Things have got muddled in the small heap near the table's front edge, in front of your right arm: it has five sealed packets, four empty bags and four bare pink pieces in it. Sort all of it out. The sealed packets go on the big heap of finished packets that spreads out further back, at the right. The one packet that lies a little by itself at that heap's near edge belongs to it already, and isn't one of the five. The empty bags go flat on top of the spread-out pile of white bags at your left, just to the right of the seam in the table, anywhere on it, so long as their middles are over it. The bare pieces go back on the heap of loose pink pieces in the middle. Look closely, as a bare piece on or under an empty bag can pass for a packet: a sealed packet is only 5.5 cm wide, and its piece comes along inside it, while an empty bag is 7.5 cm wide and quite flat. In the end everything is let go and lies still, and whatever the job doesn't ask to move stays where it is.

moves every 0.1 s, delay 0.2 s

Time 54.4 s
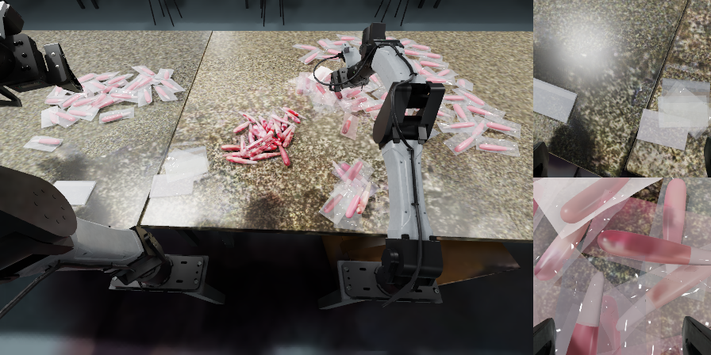C556 R568625436480578559595500532078 L402559336483587546594500535098

R499496500
R499495500
R500491502
R500491502
R500491501
R500490501
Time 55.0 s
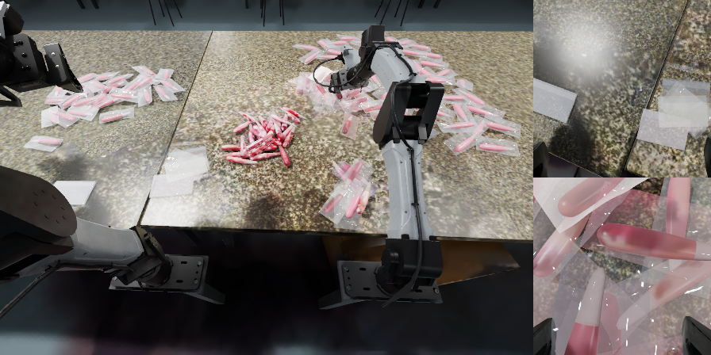C556 R568627435480579558595501532078 L402559336483587546594500535098

R500491501
R500493501
R499496501
R499497501
R500497501
R500497501
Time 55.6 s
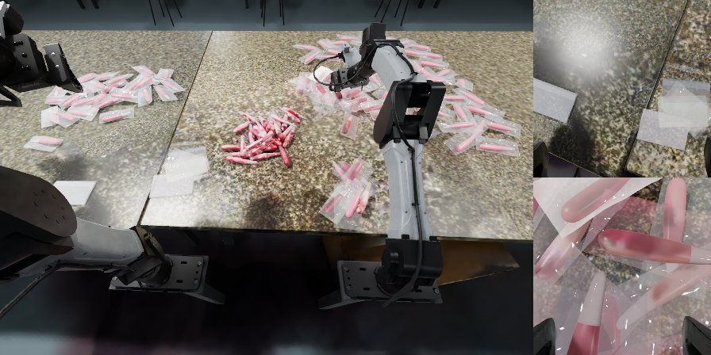C556 R568625436480578559595501532078 L402559336483587546594500535098

R500498501
hold
hold
R499485479495500501500
R498471458489500501500
R493462439491501501500
